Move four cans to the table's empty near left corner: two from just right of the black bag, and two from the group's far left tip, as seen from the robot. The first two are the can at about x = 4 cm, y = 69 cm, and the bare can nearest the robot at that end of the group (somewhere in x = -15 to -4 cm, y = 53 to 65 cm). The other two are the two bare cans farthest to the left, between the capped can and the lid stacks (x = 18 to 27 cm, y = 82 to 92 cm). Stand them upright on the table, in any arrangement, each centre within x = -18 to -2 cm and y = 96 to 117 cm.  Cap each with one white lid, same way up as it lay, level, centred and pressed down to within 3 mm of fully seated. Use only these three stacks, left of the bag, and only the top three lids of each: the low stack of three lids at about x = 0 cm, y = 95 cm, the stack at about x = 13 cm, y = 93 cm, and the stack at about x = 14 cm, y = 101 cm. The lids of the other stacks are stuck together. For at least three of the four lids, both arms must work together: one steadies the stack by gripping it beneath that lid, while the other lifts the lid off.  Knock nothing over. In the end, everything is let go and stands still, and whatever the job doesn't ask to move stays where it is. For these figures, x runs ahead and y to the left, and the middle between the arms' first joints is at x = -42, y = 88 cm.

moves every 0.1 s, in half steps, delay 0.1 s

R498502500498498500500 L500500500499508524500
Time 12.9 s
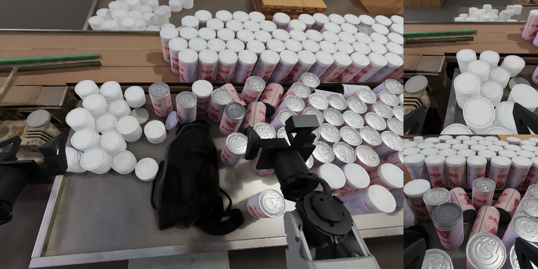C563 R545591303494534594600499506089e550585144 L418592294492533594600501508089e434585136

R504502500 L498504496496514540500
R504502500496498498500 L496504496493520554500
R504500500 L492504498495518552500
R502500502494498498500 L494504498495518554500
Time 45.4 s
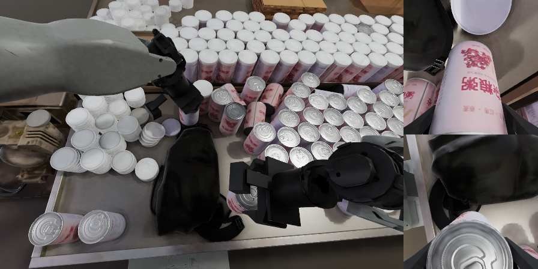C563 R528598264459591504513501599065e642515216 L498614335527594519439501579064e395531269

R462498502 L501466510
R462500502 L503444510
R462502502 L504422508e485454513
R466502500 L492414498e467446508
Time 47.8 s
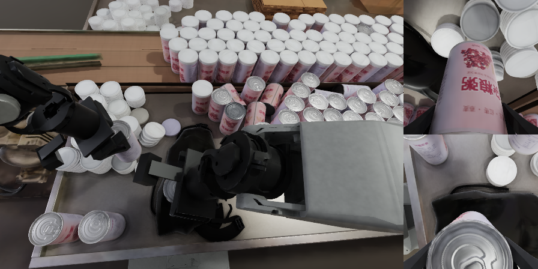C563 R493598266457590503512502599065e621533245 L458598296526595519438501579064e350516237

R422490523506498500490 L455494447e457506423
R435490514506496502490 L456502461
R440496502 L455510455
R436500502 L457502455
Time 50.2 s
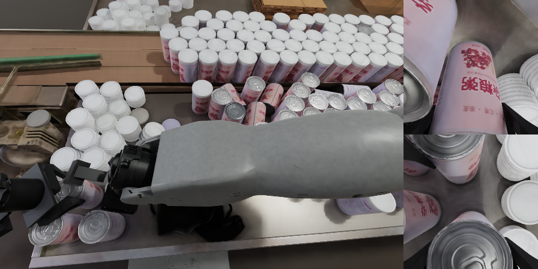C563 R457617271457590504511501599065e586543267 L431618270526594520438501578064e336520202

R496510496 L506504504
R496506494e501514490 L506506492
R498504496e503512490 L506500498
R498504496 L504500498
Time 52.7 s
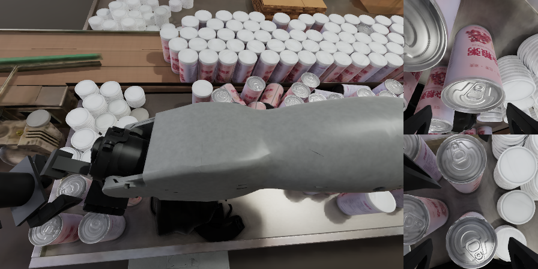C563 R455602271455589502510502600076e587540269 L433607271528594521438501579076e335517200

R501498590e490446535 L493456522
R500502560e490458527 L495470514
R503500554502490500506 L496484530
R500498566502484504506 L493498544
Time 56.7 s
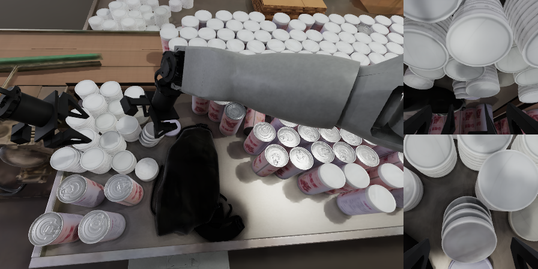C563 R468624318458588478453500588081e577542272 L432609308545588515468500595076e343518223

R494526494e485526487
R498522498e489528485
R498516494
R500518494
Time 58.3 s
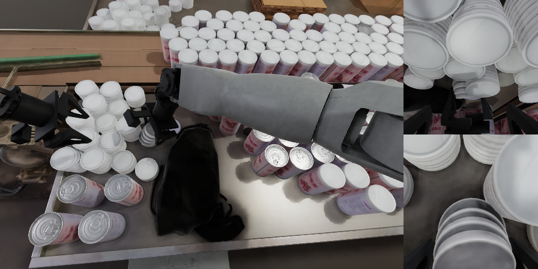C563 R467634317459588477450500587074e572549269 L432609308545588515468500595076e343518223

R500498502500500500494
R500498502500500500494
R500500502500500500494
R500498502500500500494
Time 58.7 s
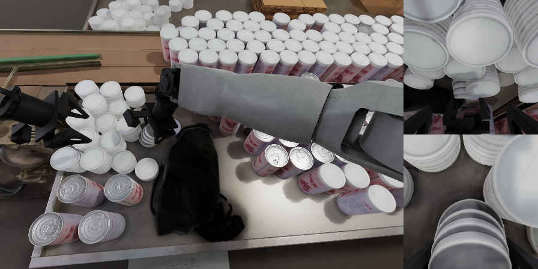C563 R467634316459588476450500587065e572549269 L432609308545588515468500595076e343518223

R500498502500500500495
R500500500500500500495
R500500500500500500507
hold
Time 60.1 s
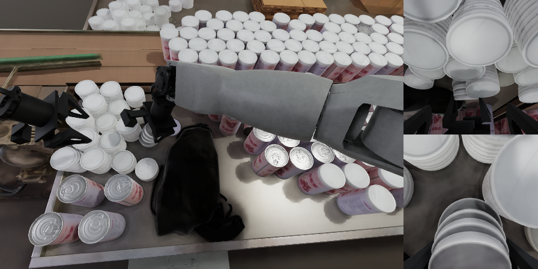C563 R467632317464591479451500587064e572547270 L432609308545588515468500595076e343518223

R494496498504500494500
R494496498504500494500e494508496
R496502498504500494500e492510494
R494506496
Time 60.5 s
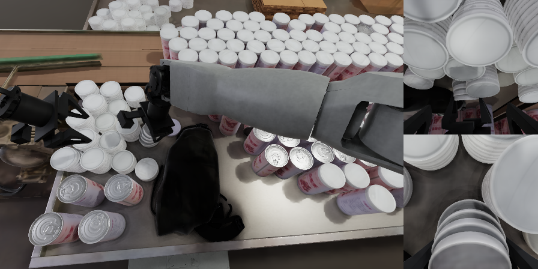C563 R466631317468593482450500587064e571547271 L432609308545588515468500595076e343518223

R497510490
R501510490
R500506494
R500504496
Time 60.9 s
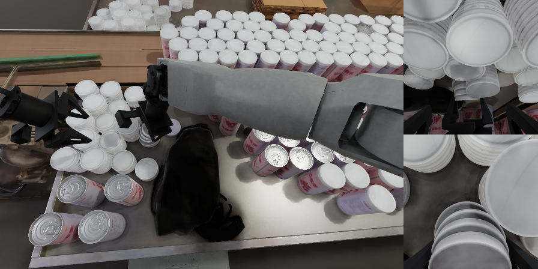C563 R466631317469593483451500587064e570548271 L432609308545588515468500595076e343518223

R500504498
hold
hold
hold
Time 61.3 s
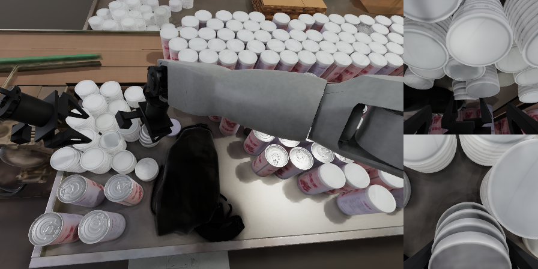C563 R466632317469593483451500587064e570548271 L432609308545588515468500595076e343518223

hold
R496500496
R494502494
R494504492
R494506492
R496504494
hold
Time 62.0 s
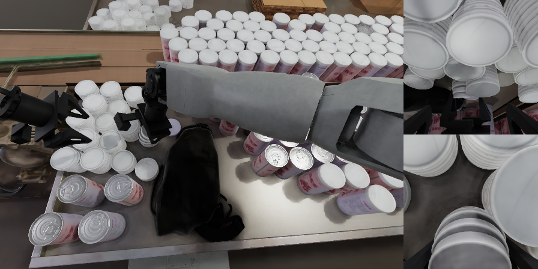C563 R465632316469593483451500587064e570548270 L432609308545588515468500595076e343518223

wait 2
R500504500
R500508500
R500506500
R498504498
R506504500
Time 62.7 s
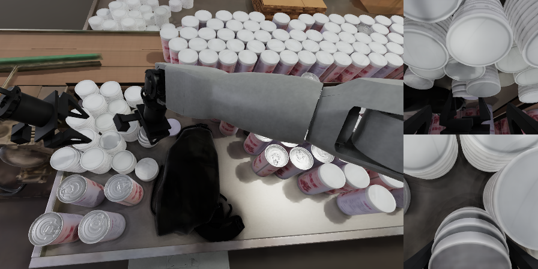C563 R464633315469593483451499587064e569549270 L432609308545588515468500595076e343518223

R512504503
R516504505
R518504507
R521504509
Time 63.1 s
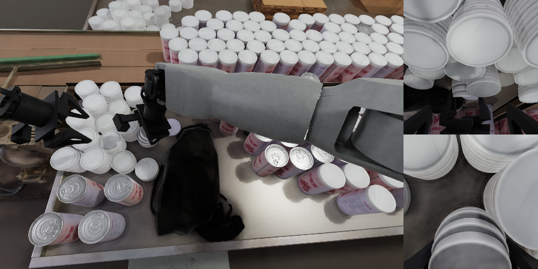C563 R464633315468593482450499587064e570549270 L432609308545588515468500595076e343518223

R523502509
R521502509
R521500511
R516500507
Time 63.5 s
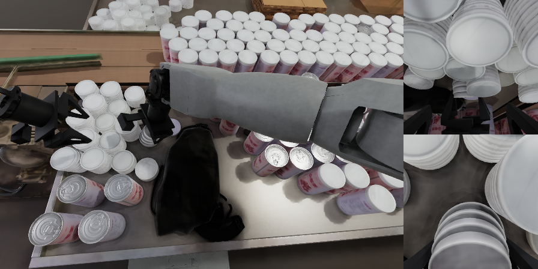C563 R467633316468593483450499587064e571549270 L432609308545588515468500595076e343518223

R514500507e504506494
R510500505
R508504502
R508504500
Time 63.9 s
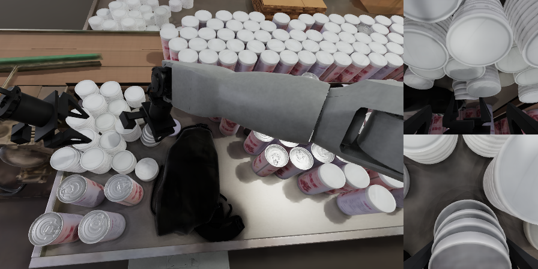C563 R468633317468593483450499587064e571549269 L432609308545588515468500595076e343518223

R506504500
R504502500
hold
hold
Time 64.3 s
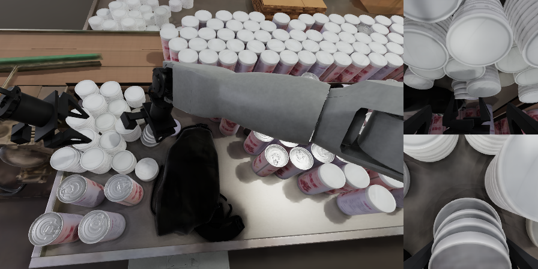C563 R468633317469593483450499587064e572549269 L432609308545588515468500595076e343518223

R500496498500500498500
R498490496
R492490494502500496500
R489492491504500494500
R487494491504498494500
R486496495
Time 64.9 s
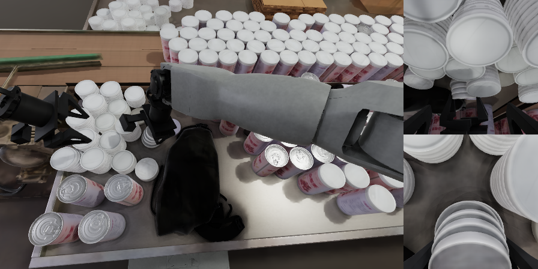C563 R469633316471594483451500587064e572549269 L432609308545588515468500595076e343518223

R486496497502500496500
R486496497
R490496499
R492496500
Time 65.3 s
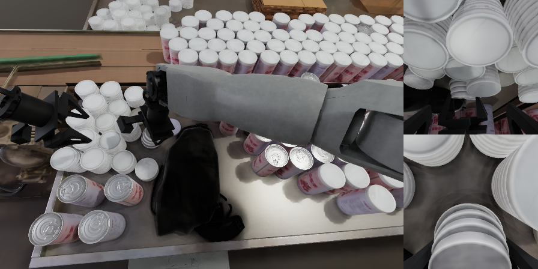C563 R468633315473595484451501587064e571549270 L432609308545588515468500595076e343518223

R494496500
R494496500
R494496502
R494498502
R496498500
R498496502
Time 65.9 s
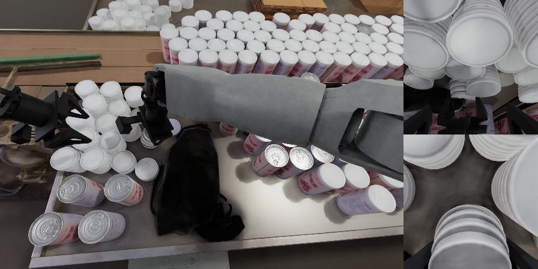C563 R467633315474595484451501587064e570549270 L432609308545588515468500595076e343518223

R500498502
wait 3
R500502500
R500504500
R500502500500500500514
R500502498500498500514
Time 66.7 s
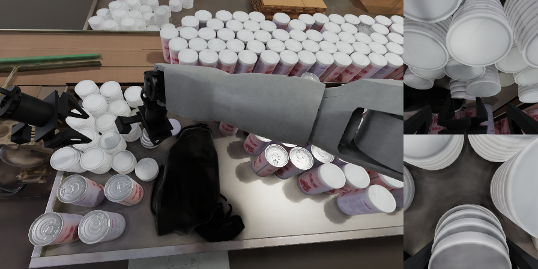C563 R467633315474595485451500587066e570549270 L432609308545588515468500595076e343518223

R500502498500498500510
hold
hold
hold
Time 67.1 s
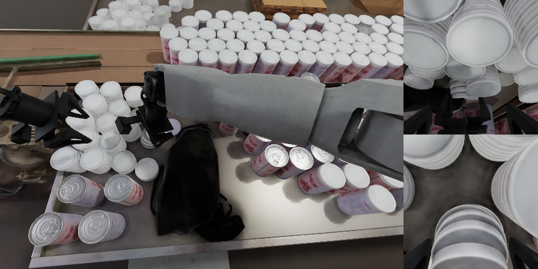C563 R467633315474595485450500587077e570549270 L432609308545588515468500595076e343518223

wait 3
R498504500
R498510500
R498512500
R500514498
R500510498
R500506496
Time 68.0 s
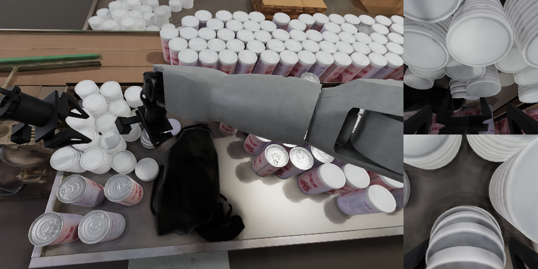C563 R466634315474595485450500587077e569549270 L432609308545588515468500595076e343518223

R500506496
R500504498
R500504496500502500495
R500504496500502500495e502510492
R502504498500500500494
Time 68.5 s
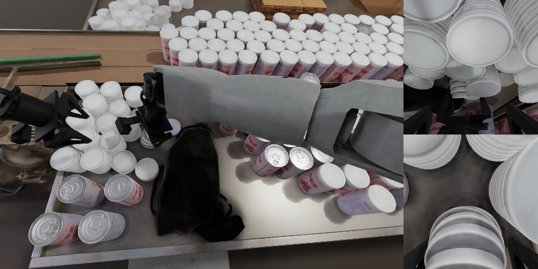C563 R466635315474595485450500587074e569549270 L432609308545588515468500595076e343518223

R504504496498500500494
R502498500500500500494
R500498502500500500494
R500498502500500500494
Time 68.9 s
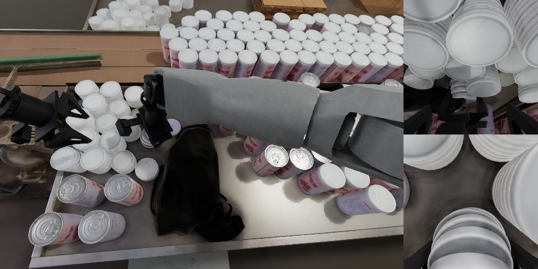C563 R466636315474595485450500587067e569550269 L432609308545588515468500595076e343518223

R500498502500500500495
R502500500500500500495
R500500500500500500507
hold
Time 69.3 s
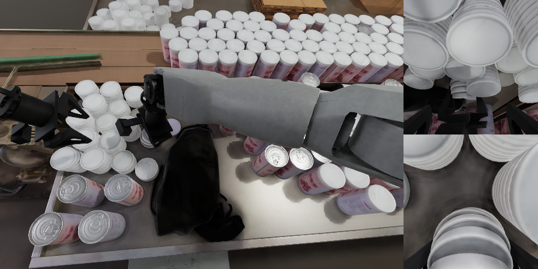C563 R466635315474595485450500587066e569550269 L432609308545588515468500595076e343518223

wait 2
R504500504
R507500508
R509500509
R511500511
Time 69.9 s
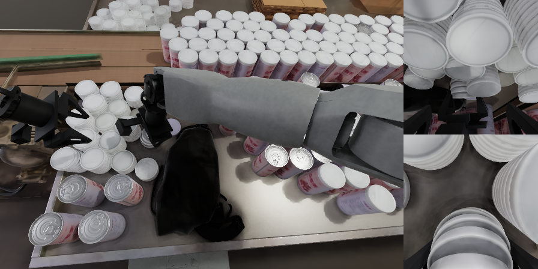C563 R467635315474595484450500586066e569550269 L432609308545588515468500595076e343518223

R511500511
R513502513
R515502515
R517500517
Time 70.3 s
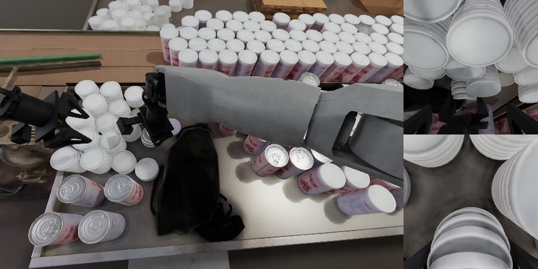C563 R467635315473595483449501586065e569550269 L432609308545588515468500595076e343518223

R515502513
R511502509
R508502506
R506500504
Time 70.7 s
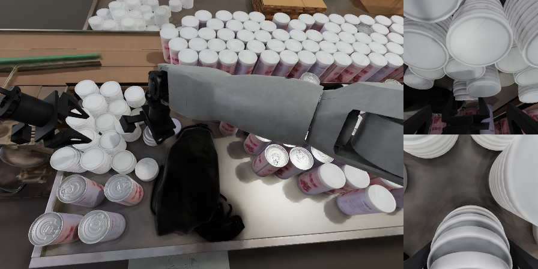C563 R469635317473595484450501586065e570550269 L432609308545588515468500595076e343518223

R506500504
R504500502
hold
hold
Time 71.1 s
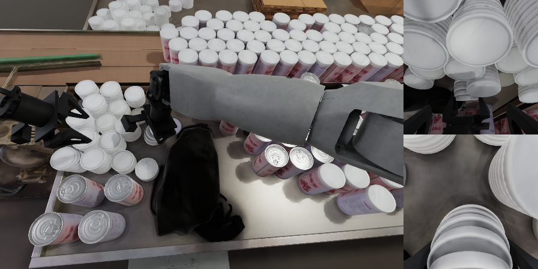C563 R469635317473595484450500587065e570550269 L432609308545588515468500595076e343518223

hold
R498500500500500500514
R498500500500500500514
R498500500500500500509
hold
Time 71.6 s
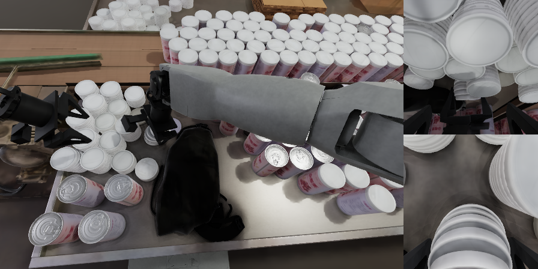C563 R470635317474595484450500587077e570550269 L432609308545588515468500595076e343518223

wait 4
R504492502498500504500
R510486505496500508500
R514486505496500508500
R519488509496502508500
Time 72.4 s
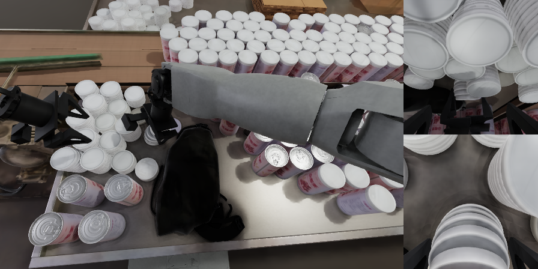C563 R470634318471594483450500586077e571549269 L432609308545588515468500595076e343518223

R518488503494500508500
R516488501494500508500
R516486505496500508500
R516488505496500508500
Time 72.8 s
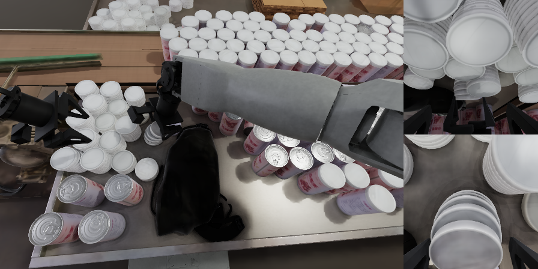C563 R473631320466592481450500587077e574548269 L432609308545588515468500595076e343518223

R514494501494500506500
R512500499496500506500
R504510496
R504518494
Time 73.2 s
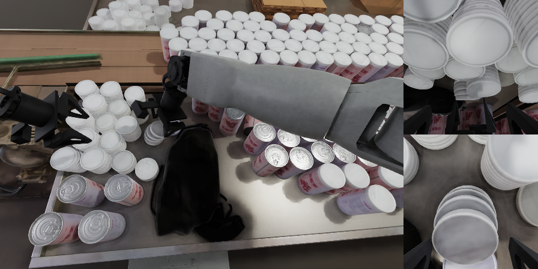C563 R474628321462590479449499586077e576548268 L432609308545588515468500595076e343518223

R502514494
R500508492
R500504494498500500495
R498504494498500500495
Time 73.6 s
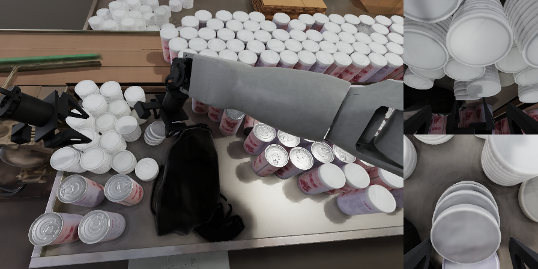C563 R475630322462590479450499587077e576549268 L432609308545588515468500595076e343518223

R498504494498500500494
R500504496498500500494
R500504496498500500494
R500502496500500500494
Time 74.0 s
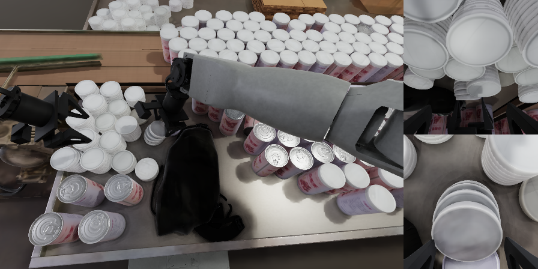C563 R475630322462590479450500587067e576549268 L432609308545588515468500595076e343518223

R500500498500500500494
R500500498500500500494
R498500500500500500494
R500500500500500500494
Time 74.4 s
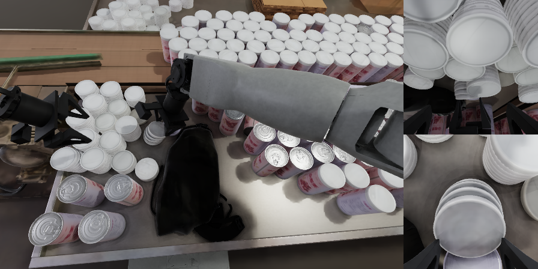C563 R475631321462590478450500587058e576549268 L432609308545588515468500595076e343518223

R500500500500500500495
hold
hold
hold
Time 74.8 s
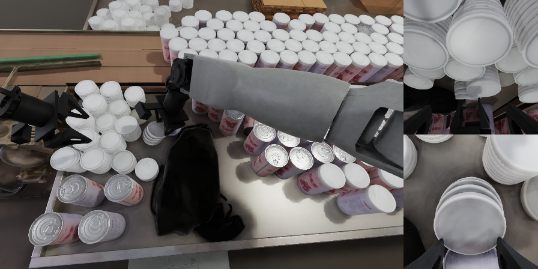C563 R475631322462590478450500587052e576549268 L432609308545588515468500595076e343518223

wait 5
R500496500500500500527
R500494500500500500527
R500496500500500500516
R498496500
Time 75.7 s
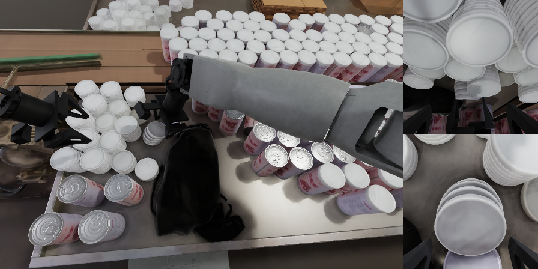C563 R475630321462590478450500587077e576549268 L432609308545588515468500595076e343518223

R488498495502500498500
R479500491502500496500
R484500493
R481500491502498498500
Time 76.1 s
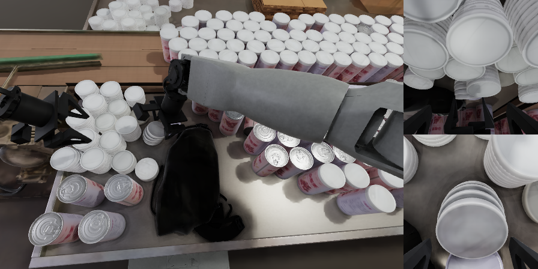C563 R474631320463590479451501587078e576549268 L432609308545588515468500595076e343518223

R481500491504500496500
R481502491
R484500493
R486502497
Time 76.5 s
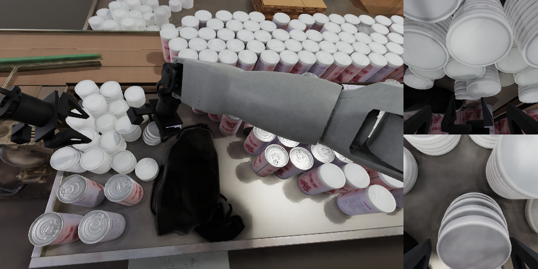C563 R471631318465591480451500587078e574549268 L432609308545588515468500595076e343518223

R490506497502500498500
R492506498
R492508498
R496510500
